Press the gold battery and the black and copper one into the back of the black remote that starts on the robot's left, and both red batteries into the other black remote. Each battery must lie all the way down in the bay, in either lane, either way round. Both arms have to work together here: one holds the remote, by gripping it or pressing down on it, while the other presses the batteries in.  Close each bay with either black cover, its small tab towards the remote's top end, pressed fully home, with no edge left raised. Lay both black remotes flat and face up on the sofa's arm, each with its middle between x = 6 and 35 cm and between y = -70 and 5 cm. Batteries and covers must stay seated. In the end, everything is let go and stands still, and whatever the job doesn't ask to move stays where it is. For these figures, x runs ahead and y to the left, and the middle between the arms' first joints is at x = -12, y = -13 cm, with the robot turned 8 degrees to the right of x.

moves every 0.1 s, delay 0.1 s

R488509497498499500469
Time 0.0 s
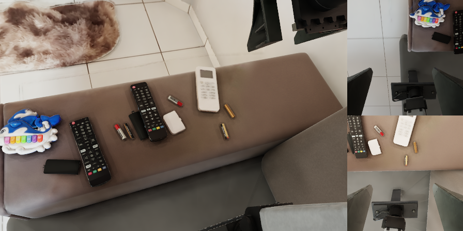C562 R549566319487588546596499529087 L422566281488588545597500526087

R476518494497498499469
R468523491496499499483
R467521488497500500500
R469518488498502500500
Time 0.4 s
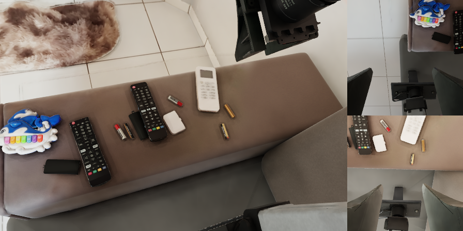C562 R542573317486591540594499535056 L422566281488588545597500526087

R470517488498503500500
R469519489498503500500
R469520489498503501500
R469520489497503501500
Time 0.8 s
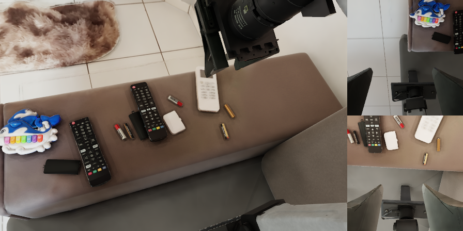C562 R530581314487593536593499537056 L422566281488588545597500526087

R468521489497503500500
R467523491496503500500
R467527492495502499500
R467528492495502499500
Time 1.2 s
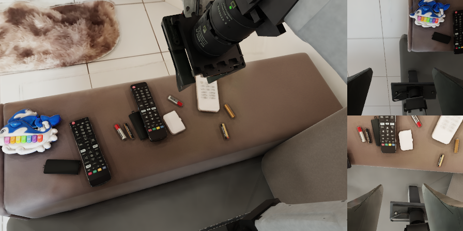C562 R520587310486594532592501539056 L422566281488588545597500526087

R466527491495502499500
R467526490495502499500
R467527490495502499500
R466527490495502499500
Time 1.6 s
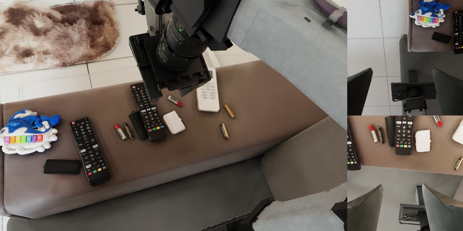C562 R508596307487596526591502541056 L422566281488588545597500526087

R466527490495502499500
R466527490495502499500 L504502507503503497495
R466527490495501499500 L508504515506505494495
R466526490495501499500 L512505521509508492500
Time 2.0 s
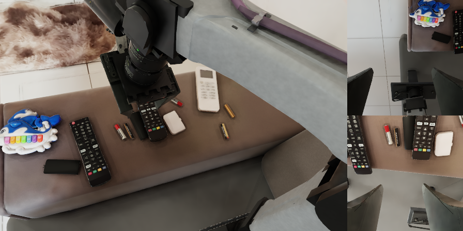C562 R498605304488597520591502542056 L422567282489588546597499525084

R464525490495501500500 L515505523511510490500
R460522491496501501500 L517504523512511489500
R458518492496500503500 L518502522512511489500
R456517492496500504500 L518500521512511490500
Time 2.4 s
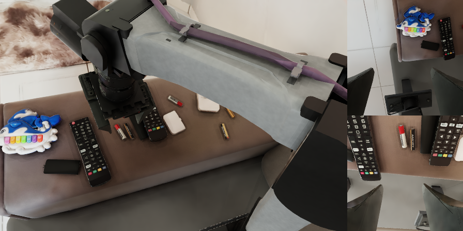C562 R489615300493599514590500544056 L425570289501585553598488517082

R458516492496500504500 L517499520512510490500
R461514492496500504500 L516498518512509491500
R467510493497501504500 L514496514510508492500
R473509495498501503500 L513495512509508493500
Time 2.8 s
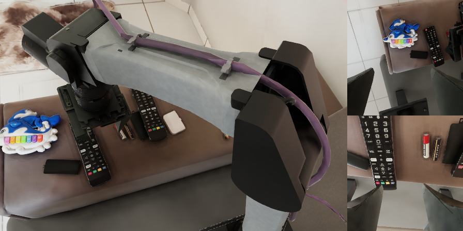C562 R479622298494599510589501545056 L429572295512579560597479508082

R477508497498501502500 L512494511509507494500
R480508497 L511496510508507494500
R482507498498501502500 L510496509507506495500
R483505498498501502500 L508495508507505496500
